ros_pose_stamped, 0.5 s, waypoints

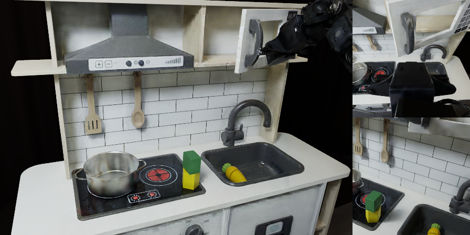R 232 -64 308, 84 -9 -54, -11 -99 0, 0. Camera -183 337 398, 84 -41 -36, -43 -90 3
pose: {position: {x: 0.2320, y: -0.0635, z: 0.3077}, orientation: {x: 0.875, y: -0.048, z: 0.481, w: 0.025}}
gripper: {position: 0.0000}

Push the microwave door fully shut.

pose: {position: {x: 0.2358, y: -0.0742, z: 0.3197}, orientation: {x: 0.867, y: -0.055, z: 0.494, w: 0.030}}
